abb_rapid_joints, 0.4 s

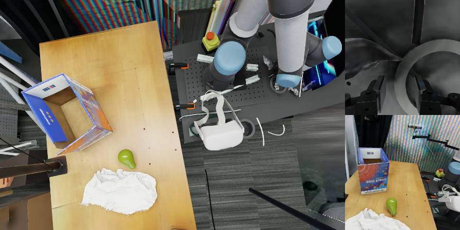R joints -26 -88 147 -137 -97 -71, -286 20 -46, 23 2 -97, -70 70 -15, 30. Camera 254 340 899, -1 -17 -98, -100 8 0
MoveAbsJ [-25.7,-87.8,146.9,-137.3,-96.5,-71.1], vmax, fine, tool0;
g_MoveTo 30.1;

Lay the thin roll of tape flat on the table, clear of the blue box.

MoveAbsJ [-25.9,-87.4,147.1,-137.7,-96.5,-71.2], vmax, fine, tool0;
g_MoveTo 19.8;
